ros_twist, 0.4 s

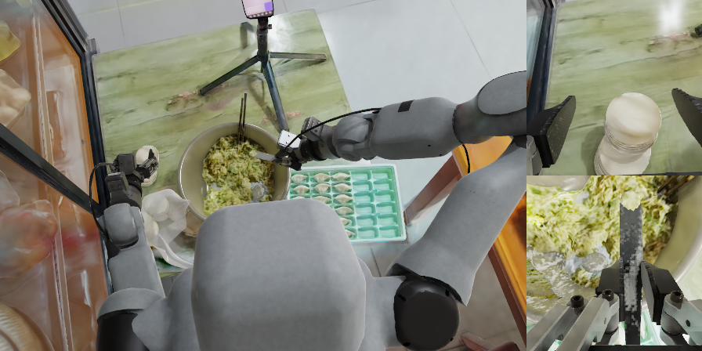R 432 -53 167, 22 51 -83, 92 -39 0, 18. L 500 333 133, 82 4 -57, 5 -100 0, 77. Camera -22 11 1300, 34 -2 -94, -9 -100 -1

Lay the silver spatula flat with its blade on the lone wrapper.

right_twist: {linear: {x: -0.046, y: 0.138, z: -0.022}, angular: {x: -0.03, y: 0.00, z: 0.05}}
right_gripper: {position: 0.012}
left_twist: {linear: {x: 0.000, y: 0.000, z: 0.000}, angular: {x: 0.00, y: 0.00, z: 0.00}}
left_gripper: {position: 0.077}
